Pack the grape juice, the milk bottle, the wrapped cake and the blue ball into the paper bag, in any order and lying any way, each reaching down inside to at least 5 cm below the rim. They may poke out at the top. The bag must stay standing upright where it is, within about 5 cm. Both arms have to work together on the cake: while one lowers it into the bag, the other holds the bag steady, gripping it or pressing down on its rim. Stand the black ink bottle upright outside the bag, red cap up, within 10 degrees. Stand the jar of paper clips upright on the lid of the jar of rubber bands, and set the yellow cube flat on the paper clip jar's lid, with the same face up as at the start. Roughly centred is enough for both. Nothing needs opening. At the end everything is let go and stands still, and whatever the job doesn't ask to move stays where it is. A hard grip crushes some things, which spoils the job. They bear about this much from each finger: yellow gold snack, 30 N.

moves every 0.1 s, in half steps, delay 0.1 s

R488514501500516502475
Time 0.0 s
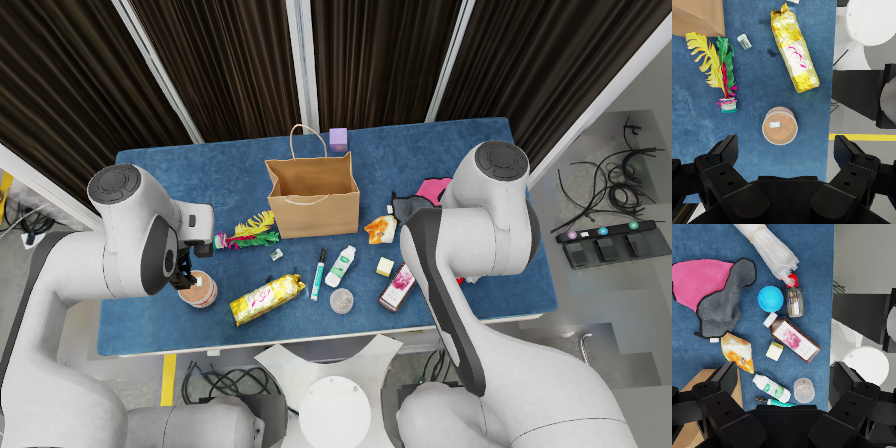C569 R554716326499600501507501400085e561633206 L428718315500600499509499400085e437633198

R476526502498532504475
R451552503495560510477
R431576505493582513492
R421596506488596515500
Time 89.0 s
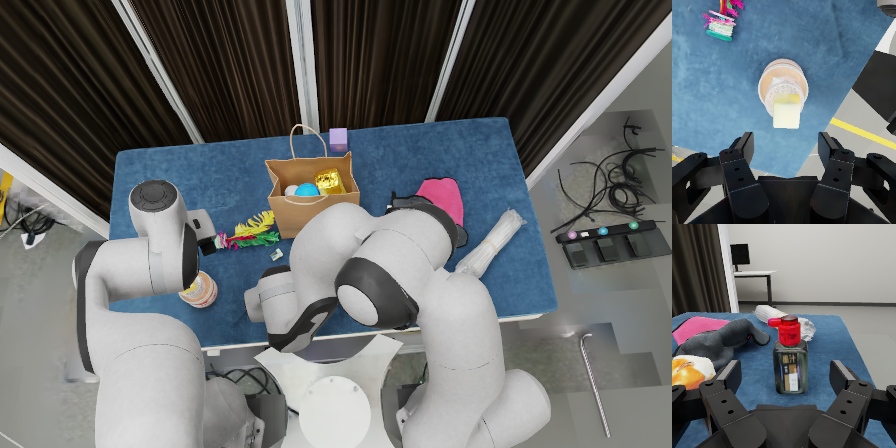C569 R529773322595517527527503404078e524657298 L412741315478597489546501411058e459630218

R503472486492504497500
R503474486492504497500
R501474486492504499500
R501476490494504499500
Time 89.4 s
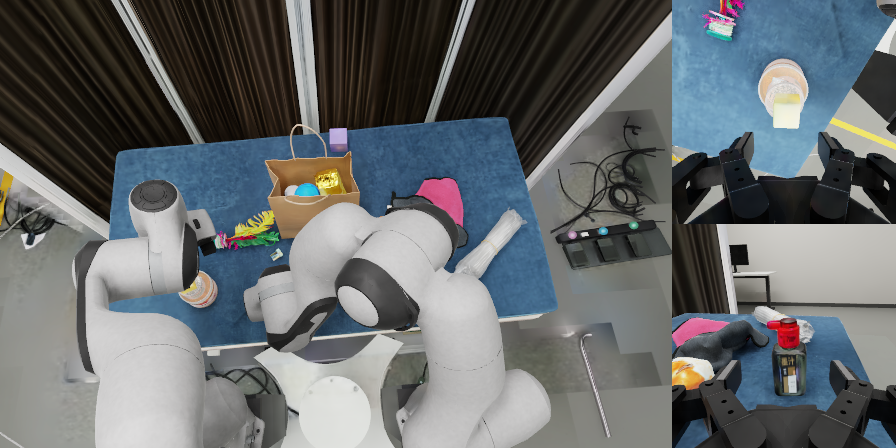C569 R530772321595517526526501403078e524657297 L412741315478597489546501411058e459630218

R501480494
R502488496
R506496497
R507502495
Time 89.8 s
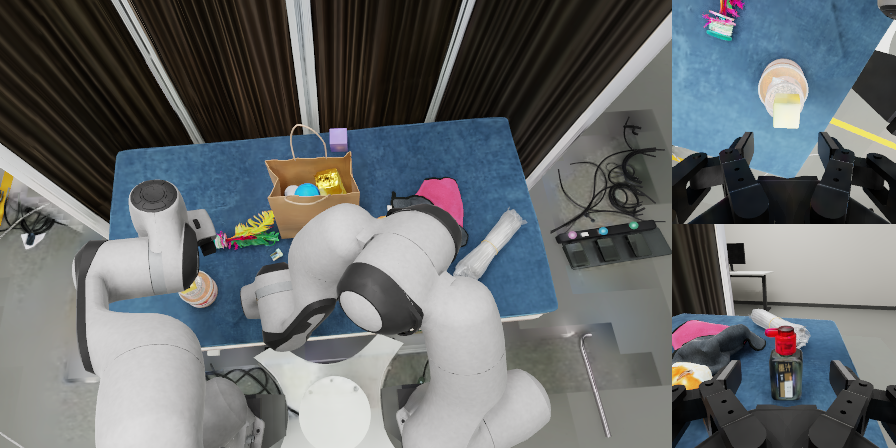C569 R529768321595517525525500403078e524655296 L412741315478597489546501411058e459630218

R506506497
R504506498
R502506500
R500506502
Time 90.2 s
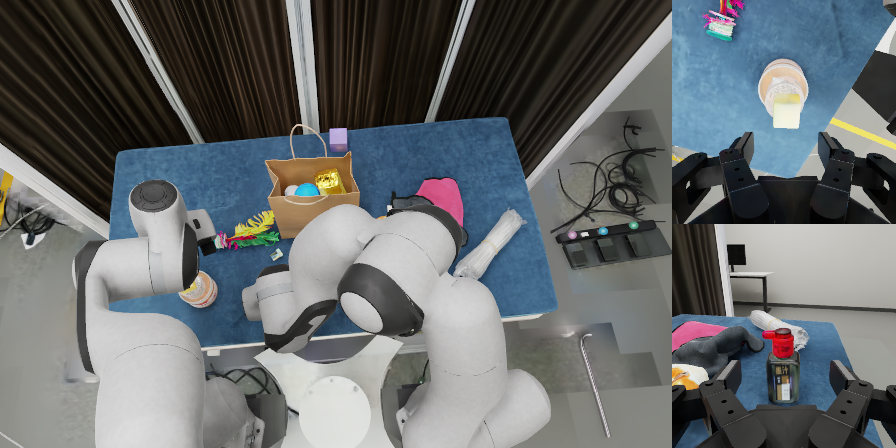C569 R530769320595517525525499403078e524654295 L412741315478597489546501411058e459630218

R500506502
R500506502
R500506502
R498504502
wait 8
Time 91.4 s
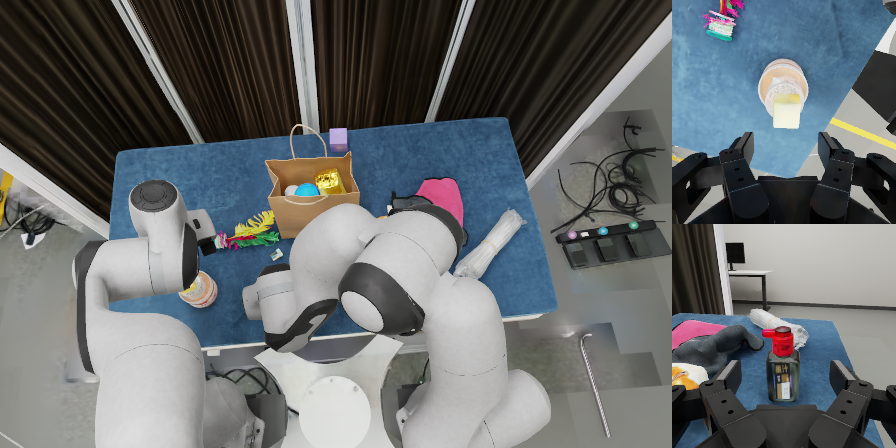C569 R530769320595518524525500403078e525654296 L412741315478597489546501411058e459630218

hold
hold
hold
hold
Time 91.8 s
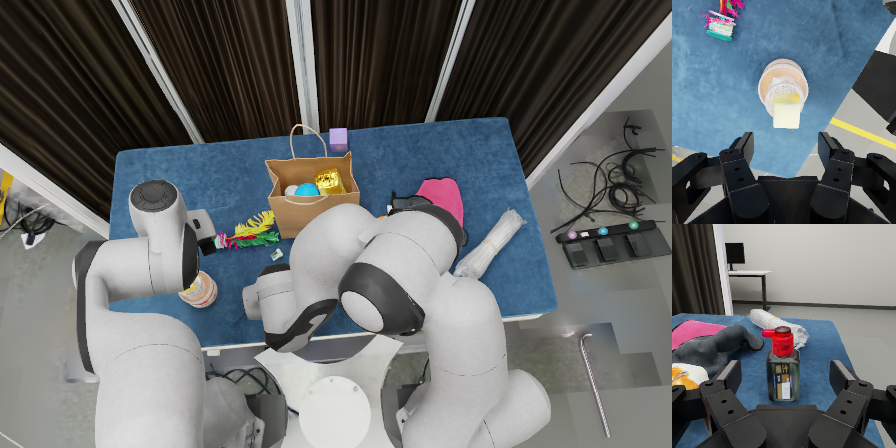C569 R530769320595518524525500403078e525654296 L412741315478597489546501411058e459630218

hold
hold
hold
hold
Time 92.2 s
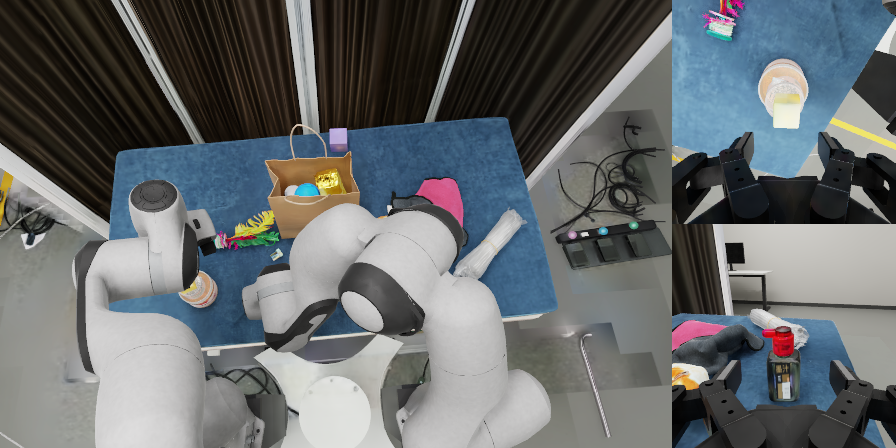C569 R530769321595518524525500403078e525654296 L412741315478597489546501411058e459630218

done
